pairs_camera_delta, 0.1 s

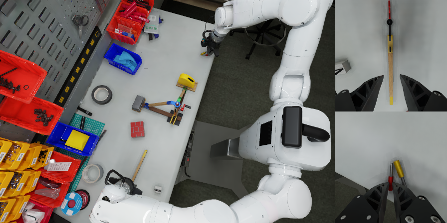R 246 -351 1081, -7 27 96, -17 -95 25, 5. L -175 324 830, 3 15 99, -91 -40 9, 28. Camera 966, 0 -27 -96

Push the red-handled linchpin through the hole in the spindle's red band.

R: position x=+0 y=+0 z=+0 rotation rx=+0.0 ry=+0.0 rz=-0.1 grip=+13 | L: position x=+0 y=+0 z=+0 rotation rx=+0.0 ry=+0.0 rz=-0.1 grip=-1
